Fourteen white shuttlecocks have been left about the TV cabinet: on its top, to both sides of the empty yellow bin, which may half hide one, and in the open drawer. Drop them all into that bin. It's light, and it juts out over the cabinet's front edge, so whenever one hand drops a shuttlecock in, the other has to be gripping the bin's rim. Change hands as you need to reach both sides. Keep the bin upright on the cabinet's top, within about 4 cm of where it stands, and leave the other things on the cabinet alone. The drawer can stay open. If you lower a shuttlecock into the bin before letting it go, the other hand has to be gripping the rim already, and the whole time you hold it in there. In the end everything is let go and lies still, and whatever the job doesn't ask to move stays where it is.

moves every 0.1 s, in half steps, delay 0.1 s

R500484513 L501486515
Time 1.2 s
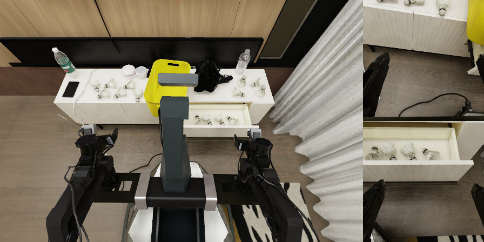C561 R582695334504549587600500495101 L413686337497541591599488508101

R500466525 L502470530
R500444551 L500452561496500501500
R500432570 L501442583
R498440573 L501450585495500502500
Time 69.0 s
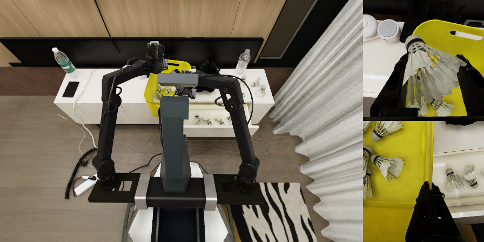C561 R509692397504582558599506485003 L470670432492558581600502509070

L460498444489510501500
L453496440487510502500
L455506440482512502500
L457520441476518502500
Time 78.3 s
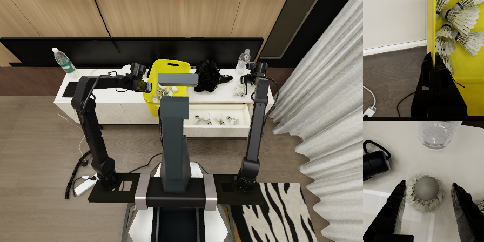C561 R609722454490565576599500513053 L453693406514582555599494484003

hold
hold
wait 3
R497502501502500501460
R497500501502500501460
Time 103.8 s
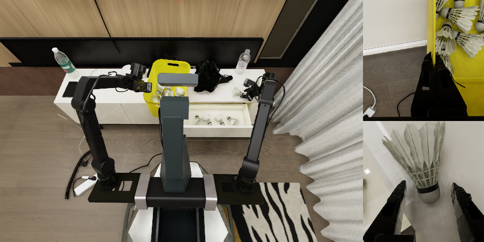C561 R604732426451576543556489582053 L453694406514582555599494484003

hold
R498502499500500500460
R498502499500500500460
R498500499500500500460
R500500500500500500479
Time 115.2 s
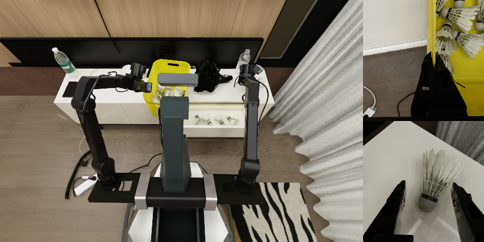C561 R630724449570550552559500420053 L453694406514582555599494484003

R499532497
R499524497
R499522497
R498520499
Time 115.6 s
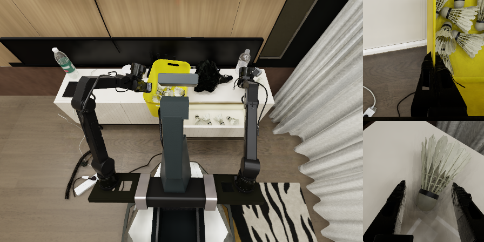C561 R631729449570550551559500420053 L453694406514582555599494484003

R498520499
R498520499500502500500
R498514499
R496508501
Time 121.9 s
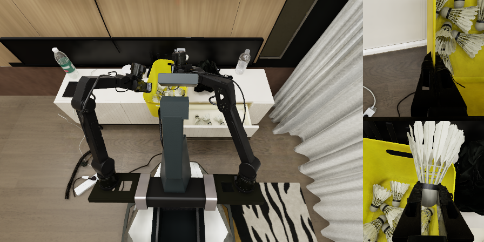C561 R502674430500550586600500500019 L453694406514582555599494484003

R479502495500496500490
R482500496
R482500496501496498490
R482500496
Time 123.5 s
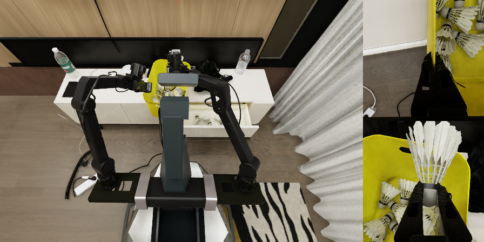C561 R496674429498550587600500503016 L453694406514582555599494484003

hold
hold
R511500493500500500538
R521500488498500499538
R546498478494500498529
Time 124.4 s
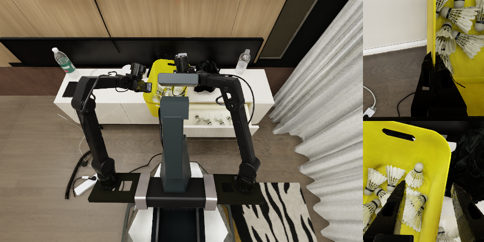C561 R507676422499555583600495505053 L453694406514582555599494484003

R578502469489496494500
R576510469488496492500
R575516471486496491500
R572524469484494490500
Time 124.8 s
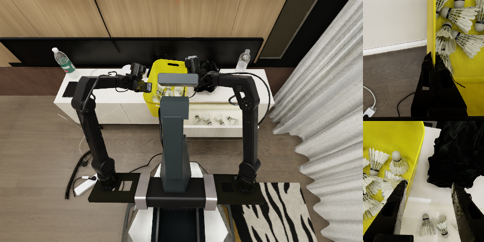C561 R520678416498561579599492508053 L453694406514582555599494484003

R568534473483494488500
R566540474481494487500
R561548476479494488500
R556554477478496490500
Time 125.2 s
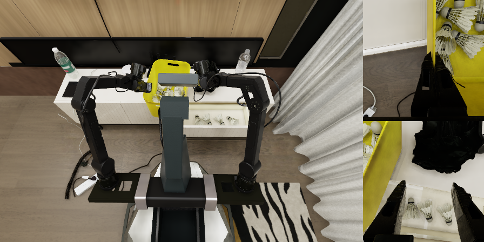C561 R533687410499572569598486516053 L453694406514582555599494484003

R553556480478496490500
R551560479478496490500
R549562481477498492500
R547564480477498492500
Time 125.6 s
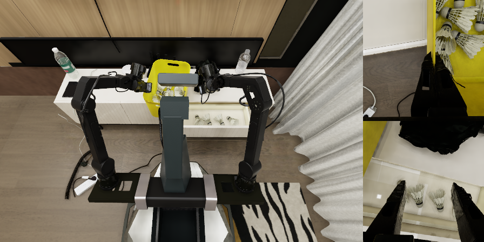C561 R540696407500580559596484521053 L453694406514582555599494484003

R544566481479498495500
R543572479477500494500
R542572481479500495500
R541572480478500497500
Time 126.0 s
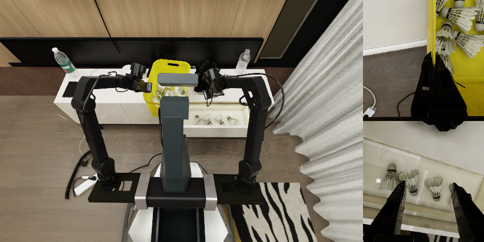C561 R548707403502588548595485525053 L453694406514582555599494484003

R543574479477502499500
R543570479480504497500
R542570476480504497500
R540572476479504499500
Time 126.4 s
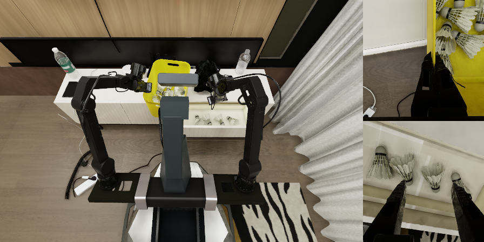C561 R555720399502594535596488527053 L453694406514582555599494484003

R540570476480504502500
R538566475482504502500
R537560477483506501500
R536560476485506501500
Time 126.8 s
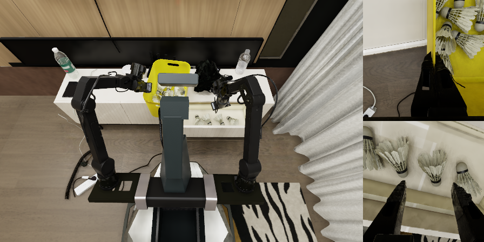C561 R561732395501597524596492526053 L453694406514582555599494484003

R534560476485506501500
R524540481489504501500
R518536483491504501500
R517536482493504502500
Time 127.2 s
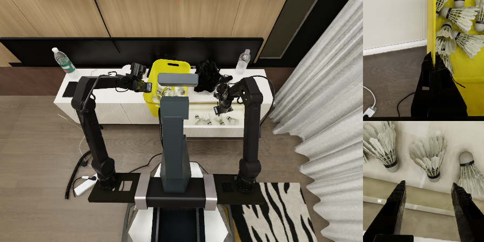C561 R566741391501599516597495523053 L453694406514582555599494484003

R520536484493504502500
R517532482493502502500
R515526488495502502500
R510520491
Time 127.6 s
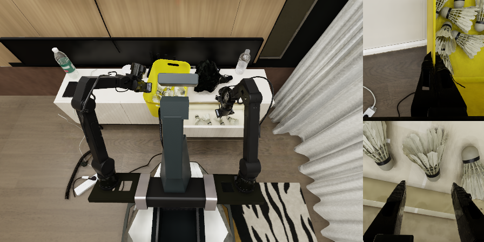C561 R569746389500599512598498522053 L453694406514582555599494484003

R510518491496502501500
R507516492
R509516492496502501500
R509516492
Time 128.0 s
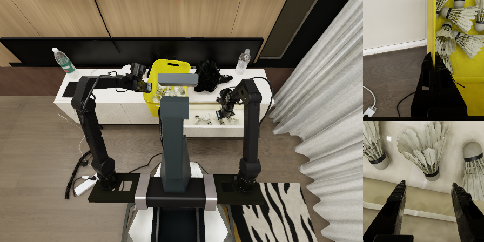C561 R570749387499599510598499521053 L453694406514582555599494484003

R506514494
R503508497
R501504498
hold
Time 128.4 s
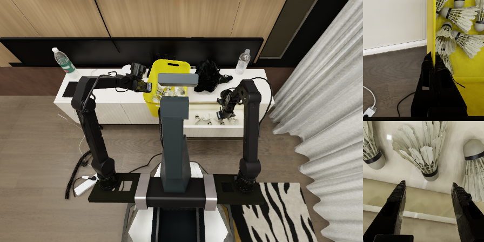C561 R571750386499600509598499520053 L453694406514582555599494484003

hold
R502516501
R506528502
R505538498
R503538497
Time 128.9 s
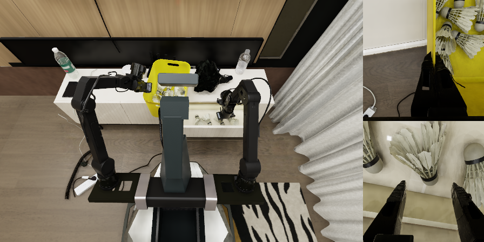C561 R572753387499599510598499520053 L453694406514582555599494484003

R501534496
R501528496
R501524498
R501520498
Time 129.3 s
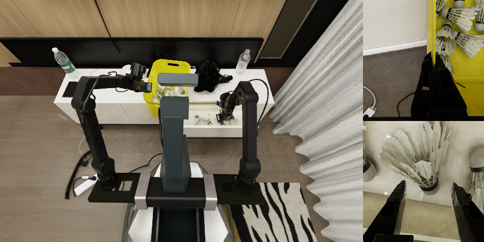C561 R572759387499600510598499520053 L453694406514582555599494484003

R501518498
R502518501
R502518501
R501512498
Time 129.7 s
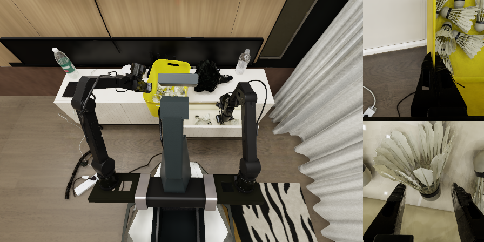C561 R572762387499600509598499520053 L453694406514582555599494484003

R500506500
hold
hold
hold
R499500502499500502460
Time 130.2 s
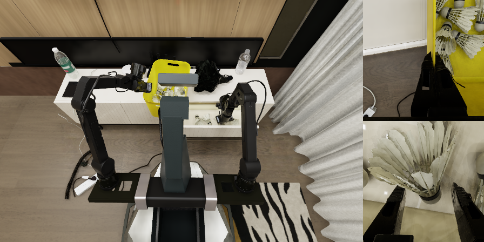C561 R572763386499600509598499520053 L453694406514582555599494484003

R499500502499500502460
R502500501500500500460
R501500498500500500478
R501500498498500499479
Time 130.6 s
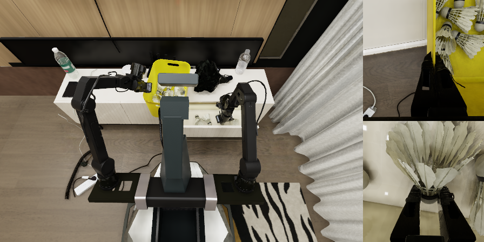C561 R572763387498600509598500520021 L453694406514582555599494484003

R501500498498500499479
hold
R495472502502498501490
R489444507
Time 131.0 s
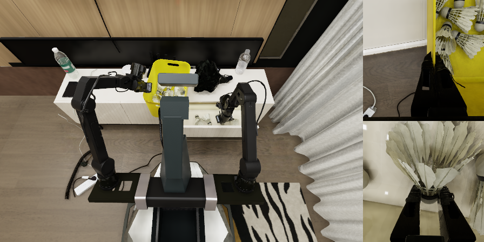C561 R572763387498600508598500520021 L453694406514582555599494484003

R476410519507494498490
R461394533514492496490
R445384543520488498490
R436384544520486498490
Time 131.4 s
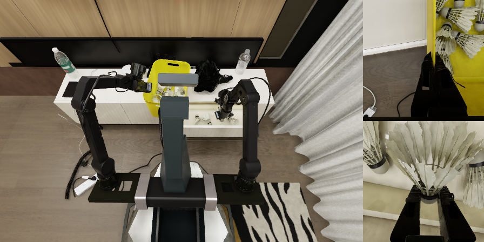C561 R568749389500599511597497524021 L453694406514582555599494484003

R435386543522486499490
R431388542523486500490
R430388539525488500490
R426386538525486502490
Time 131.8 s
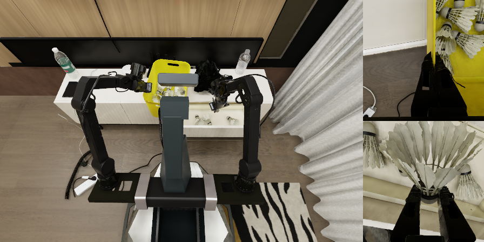C561 R557729396501597524594491532021 L453694406514582555599494484003

R424386537527486503490
R425386536528488503490
R424390531528490505490
R424390531527490507490
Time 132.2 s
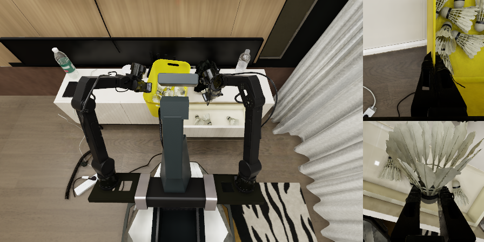C561 R544710403499592540592485537021 L453694406514582555599494484003

R424394531527490509490
R422396531528492510490
R420402530528492510490
R416408529527494509490
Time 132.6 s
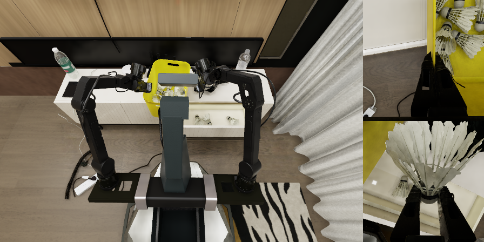C561 R531690410493583556591482538021 L453694406514582555599494484003

R407420532526494511490
R395430534526494511490
R415458526518496508490
R435482516511498506490
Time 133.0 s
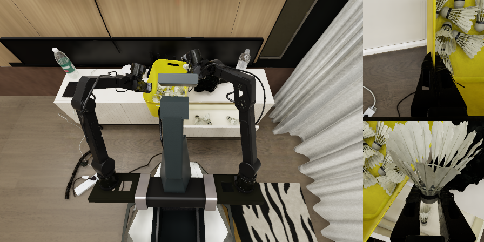C561 R515674416487571569591480537021 L453694406514582555599494484003

R454498512506500502490
R460502512506500502490
R465504509
R472504507502498501490
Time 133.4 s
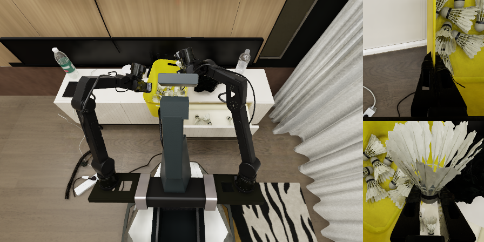C561 R507672419485567573591481536021 L453694406514582555599494484003

R477500507502498501490
R479502506503500499490
R482502504
R480504502502500501490
